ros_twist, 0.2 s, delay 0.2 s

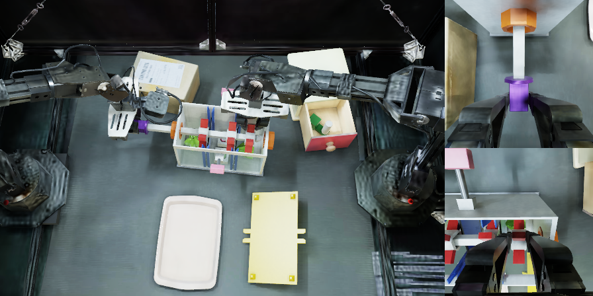R 127 -99 128, -1 0 -100, -12 -99 0, 18. L 139 185 108, -2 -19 -98, -99 11 -1, 24. Camera -308 -24 1066, 37 0 -93, 0 -100 0

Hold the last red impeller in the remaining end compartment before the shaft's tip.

right_twist: {linear: {x: 0.000, y: 0.000, z: 0.000}, angular: {x: 0.00, y: 0.00, z: 0.00}}
right_gripper: {position: 0.000}
left_twist: {linear: {x: -0.002, y: -0.014, z: -0.001}, angular: {x: 0.00, y: 0.00, z: 0.00}}
left_gripper: {position: 0.000}
